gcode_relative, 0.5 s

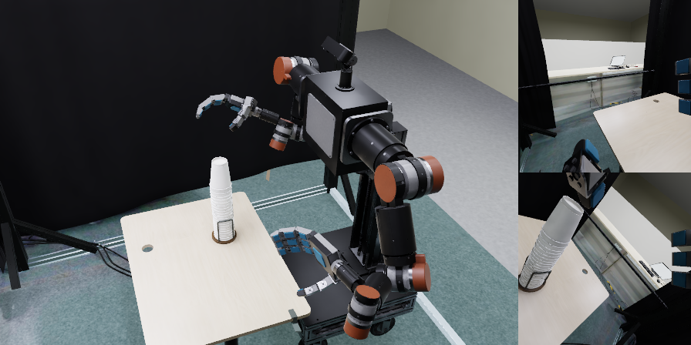R 395 -285 457, 61 52 -60, -63 77 3, 124, tips -101 -40 148, -152 -185 137, -125 -205 133, -96 -223 131. L 399 483 312, 94 2 -33, 14 -93 34, 144, tips -104 35 147, -157 205 127, -127 221 126, -95 234 127. Camera 870 1474 1454, -28 -78 -56, -94 34 0

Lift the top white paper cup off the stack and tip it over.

T1 G91 G1 X42.3 Y108.9 Z10.3 A-9.6 B7.6 C26.7 S126.5
T1 M100 (index) -0.7 -0.9 -0.4
